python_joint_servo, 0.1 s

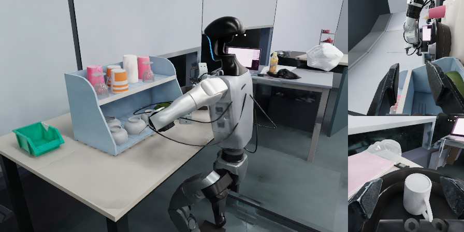R joints -16 -46 -16 -5 54 27 -44, 338 -422 161, 69 -70 -18, -71 -70 -2, 83. L joints -50 59 -70 -4 55 -33 49, 198 -18 149, -4 -97 22, 12 -22 -97, 36. Camera -343 922 528, 49 -78 -37, -85 -53 0
right.servo_j([-0.272, -0.809, -0.275, -0.081, 0.935, 0.474, -0.775])
right.gripper.move(0.083)
left.servo_j([-0.869, 1.022, -1.227, -0.068, 0.957, -0.578, 0.859])
left.gripper.move(0.036)

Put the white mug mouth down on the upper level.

right.servo_j([-0.379, -0.842, -0.261, 0.095, 0.894, 0.466, -0.737])
